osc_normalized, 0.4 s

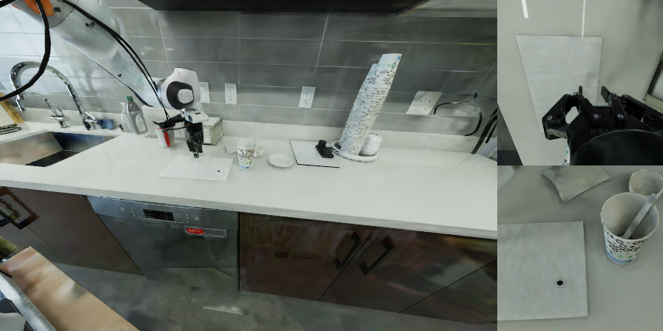R 656 14 30, -1 1 -100, 94 33 -1, 50. Camera 161 -459 374, 78 32 -53, 40 -92 3

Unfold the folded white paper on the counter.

[0.010, 0.003, -0.053, 0.000, 0.000, 0.000, -0.15]
